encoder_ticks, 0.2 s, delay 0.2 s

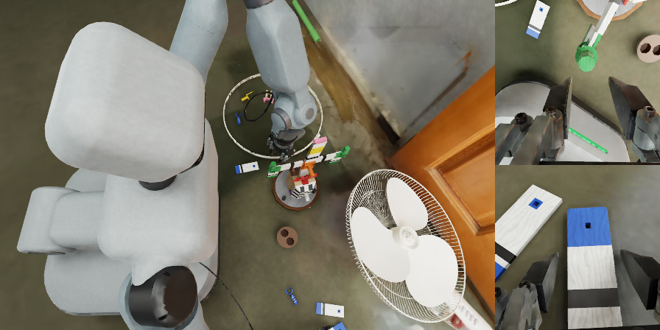R joints 150 -44 118 43 74 17 -18, 491 -396 13, 62 30 -72, 44 -90 0, 58. L joints -88 -69 137 -133 142 3 -34, 266 188 419, -6 0 -100, 63 -77 -4, 33. Camera 159 -190 1290, 1 38 -93, 100 -3 0
3755,1548,3387,2536,2888,2243,1848,58,1047,1264,3602,540,3662,2078,1666,33

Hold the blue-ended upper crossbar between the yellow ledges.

3753,1548,3390,2535,2889,2245,1848,18,1047,1264,3602,540,3662,2078,1666,34
